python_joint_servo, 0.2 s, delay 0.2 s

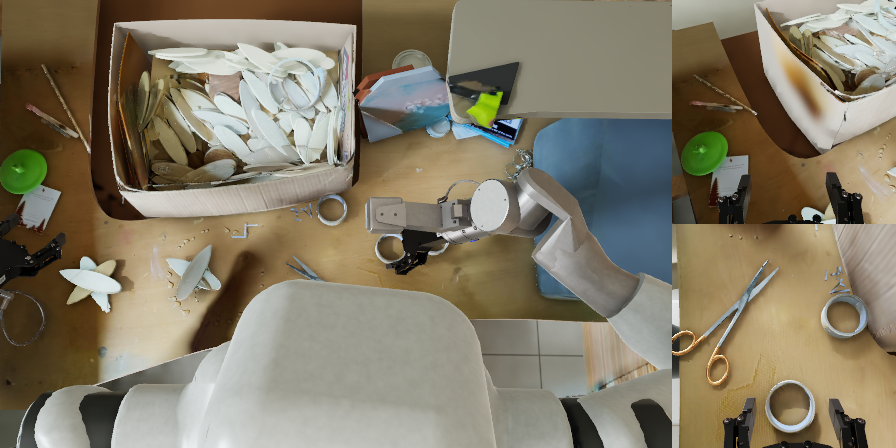R joints 18 54 -46 -121 1 41 58, 273 -85 44, 0 50 -87, 100 -1 0, 69. L joints 57 23 -58 -119 -26 21 -56, 261 450 140, 77 -30 -57, -36 -93 -1, 70. Camera 52 6 1021, 25 0 -97, 1 -100 0
right.servo_j([0.314, 0.944, -0.808, -2.112, 0.013, 0.708, 1.007])
right.gripper.move(0.069)
left.servo_j([0.988, 0.409, -1.004, -2.077, -0.453, 0.365, -0.975])
left.gripper.move(0.070)

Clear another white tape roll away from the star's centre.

right.servo_j([0.298, 0.935, -0.821, -2.086, 0.002, 0.681, 0.988])
right.gripper.move(0.070)
